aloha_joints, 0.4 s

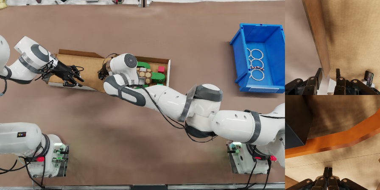R joints -100 -83 139 -47 76 154 139, 442 284 19, 24 59 -77, -92 38 0, 1. L joints 3 6 -9 -150 -49 134 -48, 353 373 64, -19 -59 -79, 98 -13 -13, 27. Camera -96 21 1036, 36 0 -93, -1 -100 0
[0.047, 0.100, -0.164, -2.621, -0.849, 2.345, -0.838, 0.32, -1.741, -1.452, 2.433, -0.824, 1.319, 2.686, 2.421, 0.01]

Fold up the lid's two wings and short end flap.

[0.045, 0.100, -0.162, -2.616, -0.854, 2.325, -0.837, 0.26, -1.736, -1.460, 2.424, -0.831, 1.300, 2.660, 2.435, 0.00]
